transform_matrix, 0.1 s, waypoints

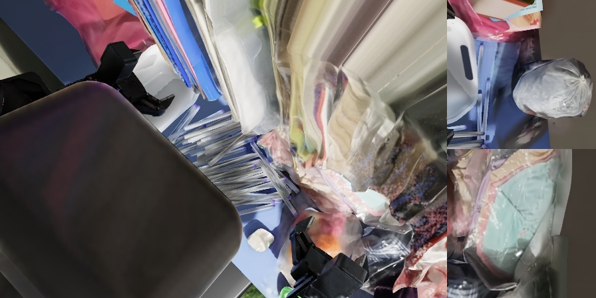R 271 -227 161, 84 12 -54, 14 -99 0, 107. L 253 239 136, 80 -9 -60, -14 -99 -4, 107. Camera 138 -60 929, 12 12 -98, 71 -71 0
right matrix: 0.531 0.142 0.835 0.271 0.080 -0.990 0.117 -0.227 0.844 0.005 -0.537 0.161; gripper: 0.107
left matrix: 0.585 -0.142 0.798 0.253 -0.116 -0.989 -0.091 0.239 0.802 -0.039 -0.595 0.136; gripper: 0.107

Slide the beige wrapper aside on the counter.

right matrix: 0.575 0.108 0.811 0.264 0.063 -0.994 0.088 -0.219 0.816 0.001 -0.578 0.156; gripper: 0.067
left matrix: 0.575 -0.102 0.812 0.254 -0.092 -0.994 -0.059 0.246 0.813 -0.041 -0.581 0.137
